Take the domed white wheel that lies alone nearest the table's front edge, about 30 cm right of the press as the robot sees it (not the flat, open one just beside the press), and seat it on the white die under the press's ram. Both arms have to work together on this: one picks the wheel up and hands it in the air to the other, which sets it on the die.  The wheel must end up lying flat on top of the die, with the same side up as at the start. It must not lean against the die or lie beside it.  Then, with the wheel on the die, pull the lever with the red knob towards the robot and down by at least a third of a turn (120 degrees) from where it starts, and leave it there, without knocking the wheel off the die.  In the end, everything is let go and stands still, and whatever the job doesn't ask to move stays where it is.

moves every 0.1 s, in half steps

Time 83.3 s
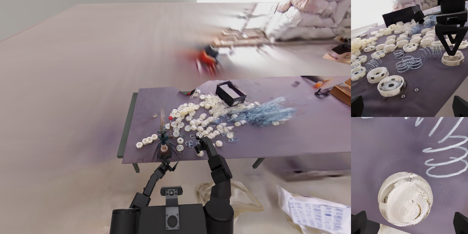C546 R555802431497600503590501543084e580740355 L496785407567501575573522435083e425781305

R494544498e485492511
R498526500e492490510
R502516502
R500510502
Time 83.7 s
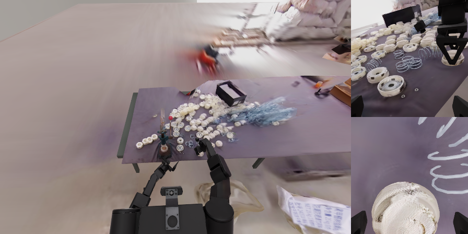C546 R556808431497600502590501543084e578739356 L496785407567501575573522435083e425781305

R496508500
R490504502
R490504502
R492502502
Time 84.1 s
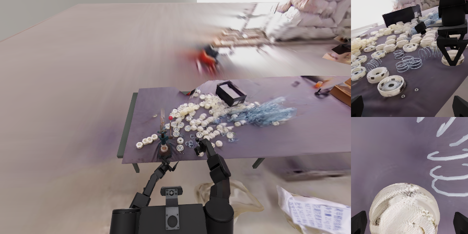C546 R556808431497600502590501543084e578739356 L496785407567501575573522435083e425781305

R494500502
R494500502
R494500502
R492500502
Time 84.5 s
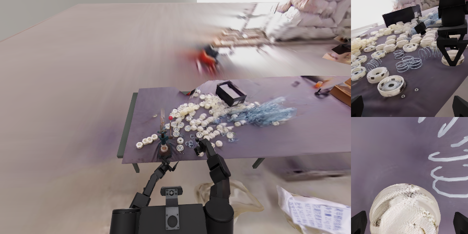C546 R555809431498600502590501543084e577740356 L496785407567501575573522435083e425781305

R494500502
hold
hold
hold
hold
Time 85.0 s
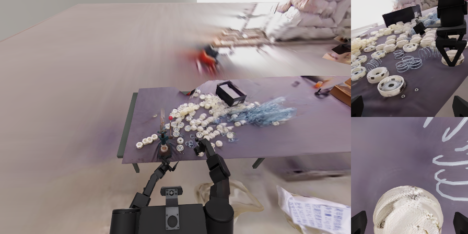C546 R555808431498600502590501543084e577740357 L496785407567501575573522435083e425781305

R500502500500500498485
R498502498502500498485
R496502498500500500472
R494502498500498502481
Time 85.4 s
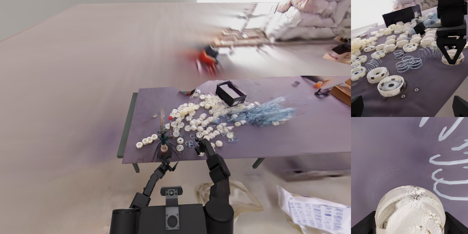C546 R555809431499600503590500543063e577740357 L496785407567501575573522435083e425781305

R496504498500500502488
R496502498500500500488
R496502496500500500488
R496502498
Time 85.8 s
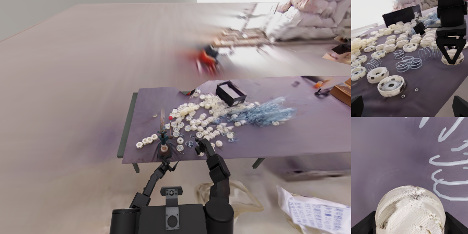C546 R555808431499600503590500543063e577739356 L496785407567501575573522435083e425781305

R496502500
R498500500
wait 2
R498472500 L506502502502504502500
R498444498 L514504507504508504500
R472422497508496504490 L519508515504512508500
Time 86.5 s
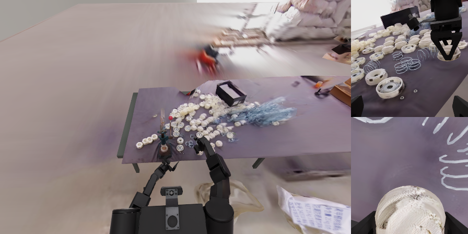C546 R552801431499600503590500544063e578740356 L497786408569500573571523433083e424780307

R462416490512498507490 L525508517504516510500
R423444479521490513490 L527508517506518510500
R393470473533484520490e520534465 L525514517504516510500
R388492461531482517490e514536467 L525516517504516510500
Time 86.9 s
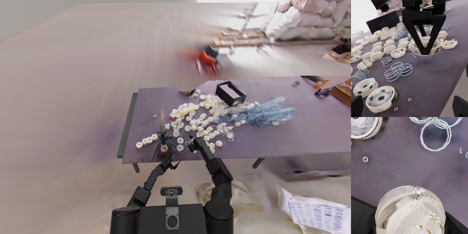C546 R535790428487597519588502548063e581745351 L502786411577501564561529426083e424777315

R400496457528482509490 L525514517504516510500
R417496468522486509490 L521514515502512510500
R431500473516488509490 L517510513502510508500
R459502484508494504490 L514508505502506504500
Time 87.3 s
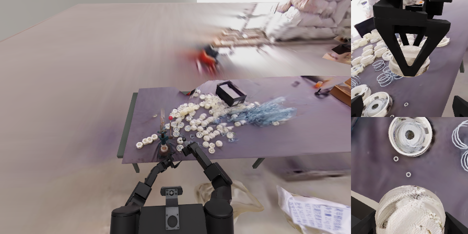C546 R520789424480592532584499555063e580750347 L505788413581503558554534423083e424774322

R486506489e502500500 L508504502
R502506496e506494500 L508502500
R504504498 L508502498
R508502500 L508502498
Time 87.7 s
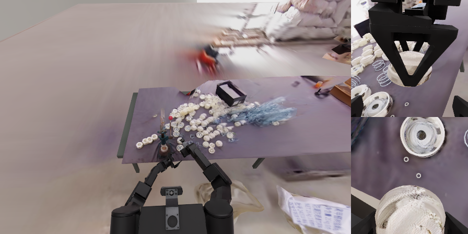C546 R518790422479593531583500556063e579751347 L505788413582503558553534423083e424773322

R508502500 L508502500
R508500500 L508502500
R508500502 L506498500
R506500500 L504496502
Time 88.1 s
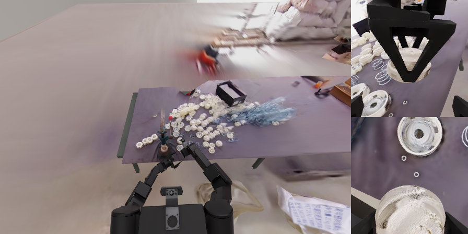C546 R519790422479593531583500555063e580751347 L506789413582504558553534422083e424773322

L504496500
L504496500
L504498500
hold
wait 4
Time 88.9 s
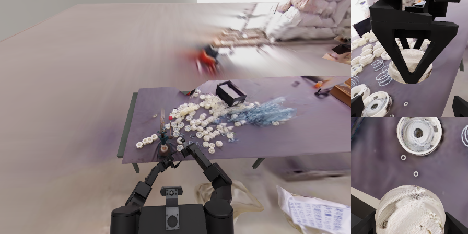C546 R519790422479593531583500555063e580750347 L506788413582504557553534422083e424773323

hold
hold
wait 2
L518500509
L533498520
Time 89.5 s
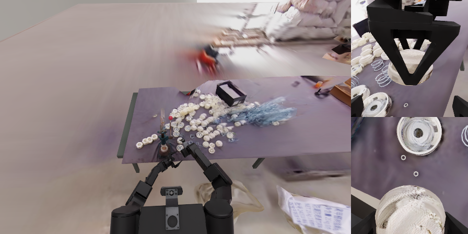C546 R519790422479593531583500555063e580750347 L508788414582504558553535423083e426773324

L553496530
L557498535
L545506530
L533510522
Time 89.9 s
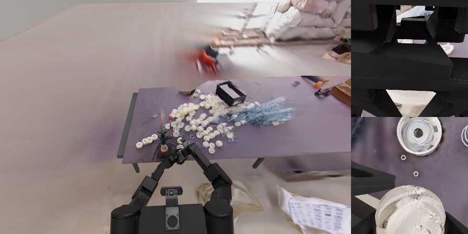C546 R519790422479593531583500555063e580750347 L518787420582503557553535422083e434770331

L517512515
L511510513
L506504508
L504504506
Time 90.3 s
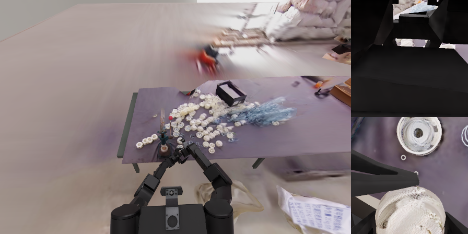C546 R519790422479593531583500555063e580750347 L521788422582504557553534422083e437768334

Le496492510
Le494494508
L496502500
L488504503
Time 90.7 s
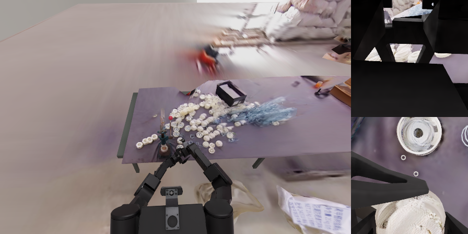C546 R519790422479593531583500555063e580750347 L523787422582504557552534422083e438767335

L488504503
L488504503
L490502504
L490502504
L490502504
L492502502
L494502502
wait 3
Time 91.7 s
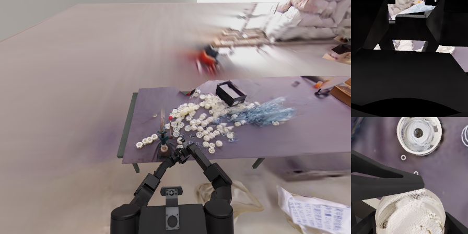C546 R519790422479593531583500555063e580750347 L522788422582504557552534422083e437767335

L500500500500502500467
L500500500500502500467
L498500502498500500481
L498502500498500500489
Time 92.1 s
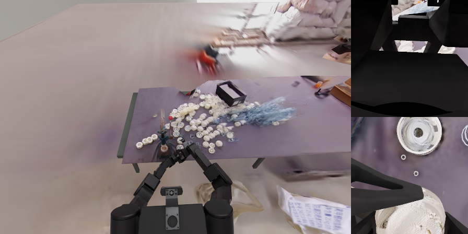C546 R519790422480593531583500555063e580750347 L522788423582504557552534422062e437767335

L500502498500500500489
L500502498500500500489
R498500502500500500514
R500500502500500500510
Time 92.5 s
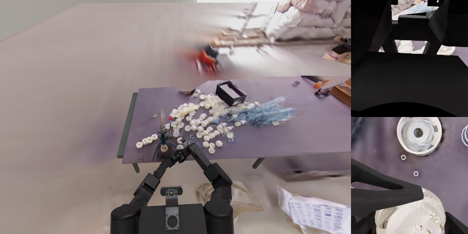C546 R519790422479593531583500555068e580750347 L522788423582504557552534422062e437767335

R500500500500500500507
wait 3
R506490500
R510478498
R522454497
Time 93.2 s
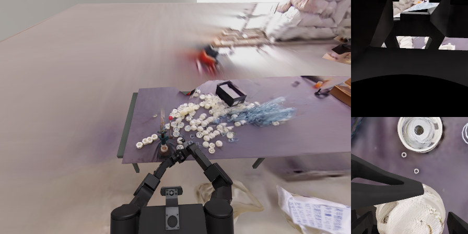C546 R520790421480593530583500556072e581750347 L522788423582504557552534422062e437767335

R532434501
R534402504506502502488e548448510 L484500491496492498490
R528380501506500502488e549434518 L469500483492484498490
R508376504522502501494 L449498468488478491490
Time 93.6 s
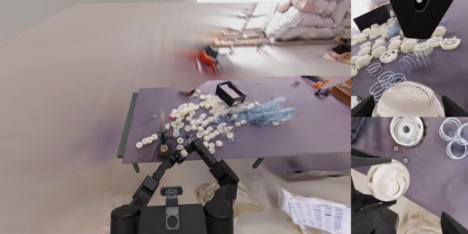C546 R527772421480593532585500553059e589742348 L517790421577508563559530425062e435771330

R478390505530510511500 L444494459486472489490e470546419
R456402498537514516500 L438486461488470489490
R452398502543518520500e496494508 L440482461490474492490
R434400493541516522500e483492517 L437480471493470488490
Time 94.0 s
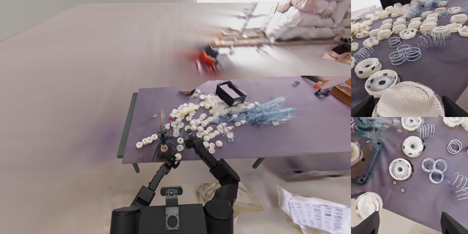C546 R523752423479578559593497537059e589741349 L503791415561513578575520437062e430778314

R434398493541516516500 L437480477495470488490
R426388507545514520500 L435486481497468488490
R420394508545514520500 L431488487498466490490
R417406516538516512500 L428492489496466490490
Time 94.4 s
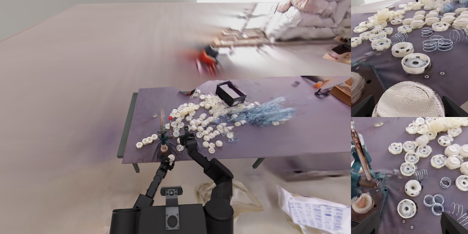C546 R515734425482556581598499522059e581742353 L490791413544514589588513454062e430782303

R407406526534514508500 L432490491499468488490
R396410545534516506500 L434488493499468488490
R399430558530522503500e375458554 L438490493499466488490
R416462550520518501500e396464537 L458486492501474488490
